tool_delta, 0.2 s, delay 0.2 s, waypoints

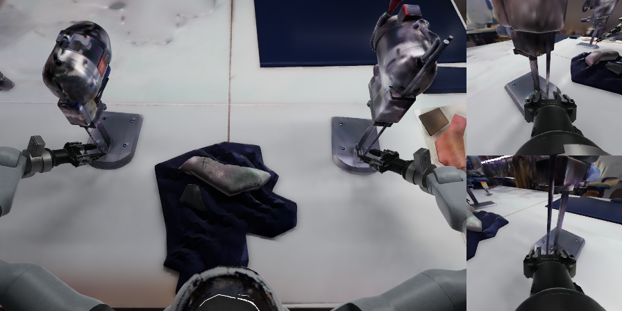R 496 1027 598, -48 57 67, 81 0 58, 39. L -459 1029 603, 63 58 52, 64 0 -77, 39. Camera 1101, 2 87 49, 100 -2 0

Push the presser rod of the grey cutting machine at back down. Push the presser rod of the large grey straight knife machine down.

R501501498500500501502 L500499497500500500501
